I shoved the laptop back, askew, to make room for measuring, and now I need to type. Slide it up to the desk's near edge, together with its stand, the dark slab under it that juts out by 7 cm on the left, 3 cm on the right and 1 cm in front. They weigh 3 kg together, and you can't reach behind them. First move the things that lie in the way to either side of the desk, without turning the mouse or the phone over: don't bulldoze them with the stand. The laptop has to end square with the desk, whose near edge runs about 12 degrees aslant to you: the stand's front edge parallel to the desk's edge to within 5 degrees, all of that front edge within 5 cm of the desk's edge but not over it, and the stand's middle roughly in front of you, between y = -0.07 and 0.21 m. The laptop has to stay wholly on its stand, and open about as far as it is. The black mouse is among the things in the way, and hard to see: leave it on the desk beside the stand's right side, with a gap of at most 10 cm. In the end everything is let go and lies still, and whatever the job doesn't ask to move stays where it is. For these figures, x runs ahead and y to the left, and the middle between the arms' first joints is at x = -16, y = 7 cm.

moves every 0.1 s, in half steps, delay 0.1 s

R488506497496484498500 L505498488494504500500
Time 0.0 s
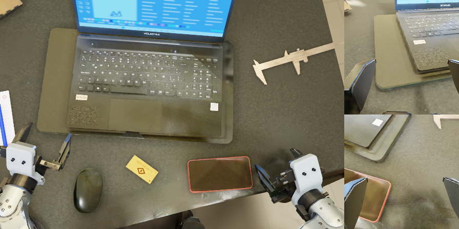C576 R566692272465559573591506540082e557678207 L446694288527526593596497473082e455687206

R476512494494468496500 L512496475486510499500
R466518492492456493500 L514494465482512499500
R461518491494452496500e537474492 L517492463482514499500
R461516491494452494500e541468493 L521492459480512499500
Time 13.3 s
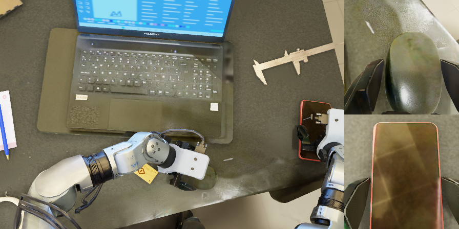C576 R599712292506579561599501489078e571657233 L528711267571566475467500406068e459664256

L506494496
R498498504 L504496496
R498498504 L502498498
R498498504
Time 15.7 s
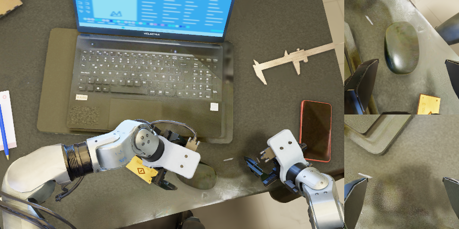C576 R561700278461575554583503556081e578652212 L516697268559576473457500410076e451652259

R447496478504470500500 L468510506507508513500
R436500474502466502500 L459512507509508513500
R445500478502472502500 L465510508509506511500
R444502476502470502500 L466512506507508513500
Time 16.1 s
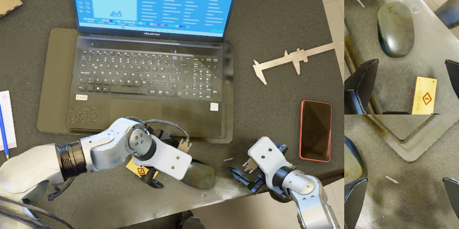C576 R551700274451574547571502571081e578653211 L510699268551582474453501412076e449650259

R436500474504466502500 L462512505509508515500
R445500478502472502500 L465510508507506511500e486500495
R447500478502472502500 L468510506507506511500e486502493
R449500478500474502500 L472510506507506509500
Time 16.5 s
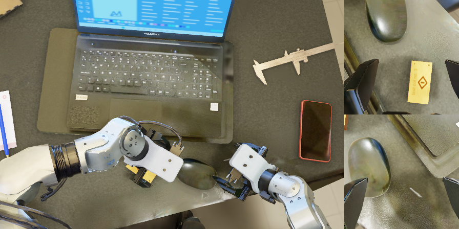C576 R541700271443573539558501582081e577653212 L505701269544586474449500414076e447649259

R448502476502472502500 L469506510509506511500
R463502481500482502500 L478506506507504509500
R471504484500486502500 L479506507506504506500
R473504488500486504500 L479506507506502506500
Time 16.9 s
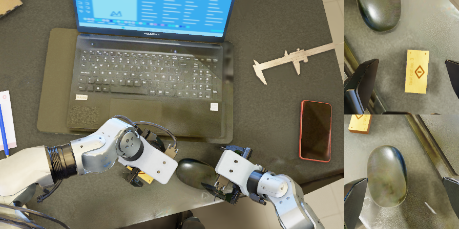C576 R534700268438572531546501589081e577654214 L501702269539589476446501416076e445649258

R473504488500486504500 L479506507506502506500
R475504488500488502500 L484504505504502504500
R481504489498492502500 L486504505504502504500
R481504491500492502500 L488502505
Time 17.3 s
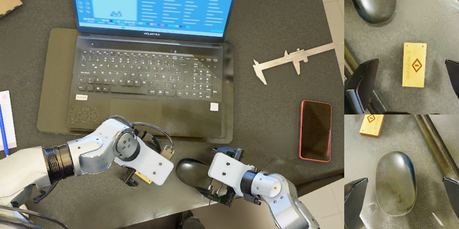C576 R530700267435571527539501592081e577655215 L498703270536590477444501417076e444648258

R483504491500492502500 L488504505504502504500
R481504491500490502500 L485502507504502504500
R484500493500492502500 L490502505
R490500495 L492500505
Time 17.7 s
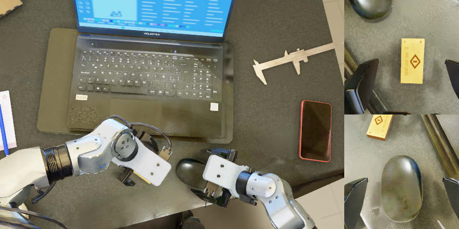C576 R528700266434571524535501594081e576656216 L497703270534591477443501418076e444648258

R494500496 L496500504
R496500498 L496500506
R496500498 L496500506
L496500506
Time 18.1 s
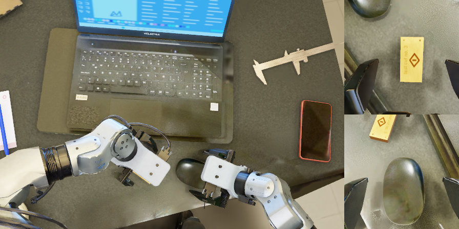C576 R527700266433571523533501594081e576656216 L496703270534591477442501418076e444648257

L498500504
hold
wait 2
R500516502500502500500 L498514498502498500479
R500528502 L498526496502498500479
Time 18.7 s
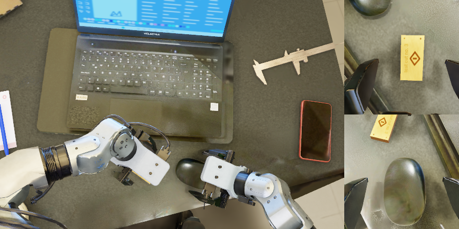C576 R527701266433571523533502594081e576656216 L496703270533592478443501418072e443648257

R502538502500504500500 L498532494500500500488
R504528502 L500522494
R502524502 L502518496
R502520502 L502516496
